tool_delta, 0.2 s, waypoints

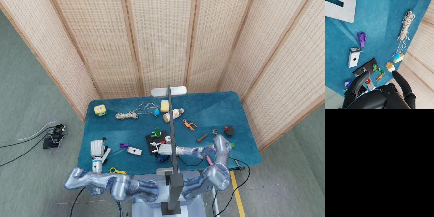R -28 1360 438, -35 70 -63, -94 -21 29, 47, tips -35 95 118, -52 130 136, -52 87 95, -55 85 65, -70 83 53. L -403 1197 491, 45 69 56, -12 -58 81, 41, tips 23 97 120, 45 126 140, 38 76 82, 48 74 63, 62 70 51. Camera 1406, -1 84 54, 100 1 0

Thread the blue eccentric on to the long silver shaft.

R499500497499500501507t500500500i500499500 L500500500500500500507t500500499i500499500l500500500
